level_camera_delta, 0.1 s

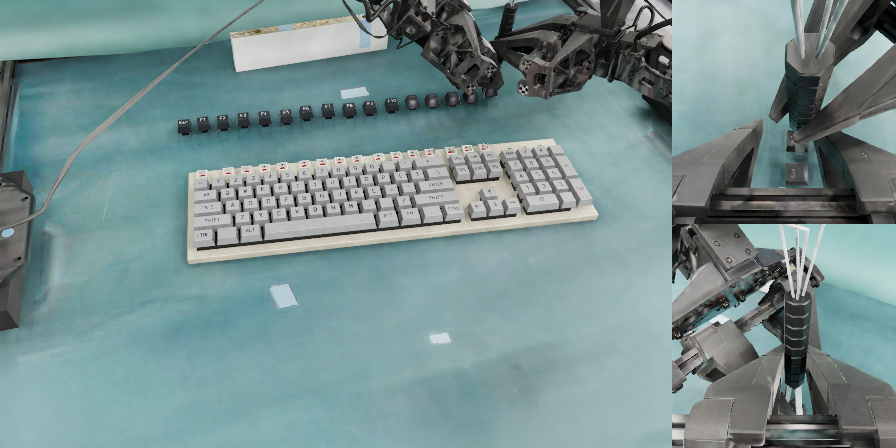R 207 394 666, -77 13 63, 63 2 77, 11. L 206 447 672, 75 65 14, 18 1 -98, 32. Camera 487, 1 74 67, 100 -1 0

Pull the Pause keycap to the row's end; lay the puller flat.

R500500500500500500489 L501520496498501502494
